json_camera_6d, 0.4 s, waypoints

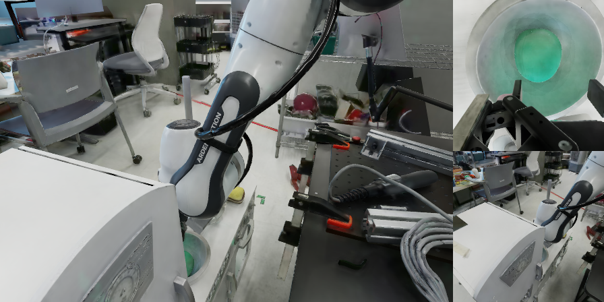R -138 250 679, -15 89 43, -39 34 -85, 72. Camera 620, 0 -84 -55
{"arm": {"position": [-0.138, 0.250, 0.679], "rotation": [0.908, 0.297, -0.295, -0.391, 0.345, -0.854], "gripper": 0.072}}

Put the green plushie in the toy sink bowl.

{"arm": {"position": [-0.114, 0.180, 0.638], "rotation": [0.906, 0.282, -0.315, -0.402, 0.344, -0.848], "gripper": 0.089}}
